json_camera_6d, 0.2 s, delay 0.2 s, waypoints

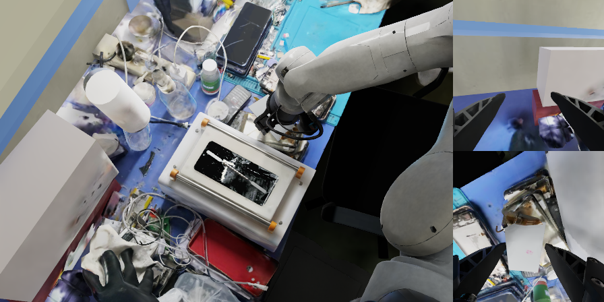R 111 -79 1051, -11 22 97, -79 58 -22, 71. L -334 323 722, -78 -44 45, 59 -76 27, 82. Camera 1012, 0 -35 -93
{"right": {"position": [0.111, -0.079, 1.051], "rotation": [0.609, 0.785, -0.112, -0.786, 0.579, -0.217], "gripper": 0.071}, "left": {"position": [-0.334, 0.323, 0.722], "rotation": [-0.225, -0.474, -0.851, 0.590, -0.762, 0.268], "gripper": 0.082}}

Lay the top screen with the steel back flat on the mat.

{"right": {"position": [0.111, -0.079, 1.051], "rotation": [0.614, 0.782, -0.110, -0.781, 0.582, -0.227], "gripper": 0.030}, "left": {"position": [-0.334, 0.323, 0.722], "rotation": [-0.225, -0.474, -0.851, 0.590, -0.762, 0.268], "gripper": 0.082}}
